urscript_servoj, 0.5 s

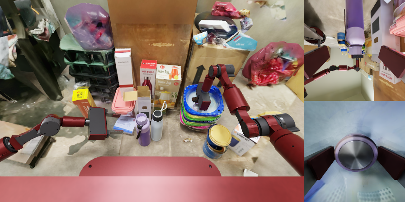R joints 157 -86 -106 -29 16 94 -82, 659 -303 198, 0 0 -100, 100 -7 0, 74. L joints -101 -57 140 -112 -62 37 -142, 486 163 281, 25 -85 -47, 96 27 1, 92. Torso joints 36. Base. Camera 91 -2 928, 65 -1 -76, 0 -100 1
servoj([2.7328, -1.5009, -1.8449, -0.5024, 0.2828, 1.6473, -1.4273]) # right
rq_move(49) # right
servoj([-1.7656, -0.9999, 2.4386, -1.9487, -1.0778, 0.6371, -2.4795]) # left
rq_move(0) # left
set_torso([0.036])
set_base([0.000, 0.000, 0.0000])

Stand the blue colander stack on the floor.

servoj([2.7279, -1.4877, -1.8309, -0.7142, 0.2802, 1.8126, -1.3933]) # right
rq_move(55) # right
set_base([0.000, 0.000, 0.0001])
